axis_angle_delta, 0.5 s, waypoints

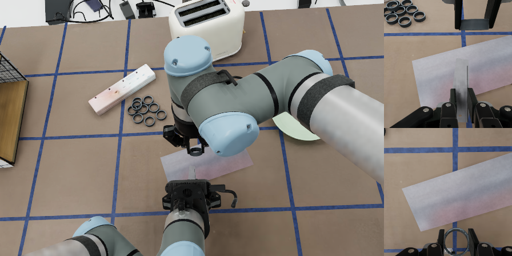R 442 3 141, -13 0 -99, -1 -100 0, 31. L 366 15 87, 69 -1 -73, 0 -100 1, 17. Camera 181 -21 813, 42 4 -90, -3 -100 -6

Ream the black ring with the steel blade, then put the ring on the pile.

right position: -0.5 0.7 -0.2; rotation: -0.10 0.78 -0.62 0.2; gripper: 0.1
left position: 3.9 -0.7 3.2; rotation: 0.14 -0.98 -0.12 1.5; gripper: 0.0
